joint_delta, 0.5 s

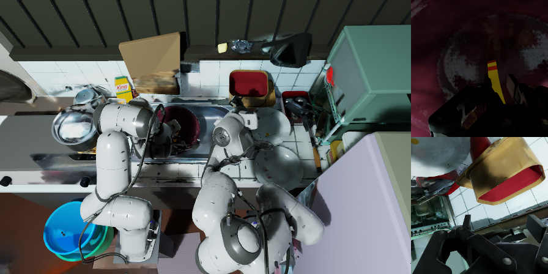R joints -43 -59 76 -161 23 173 69, 488 -205 419, 77 -41 -49, 60 72 34, 87. L joints -7 41 -7 -139 -10 204 8, 525 193 39, 38 -9 -92, 19 98 -2, 33. Camera -194 -25 1369, 48 2 -88, 1 -100 -1

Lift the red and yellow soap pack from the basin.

R500500500500500500500501 L488377503448481421488468
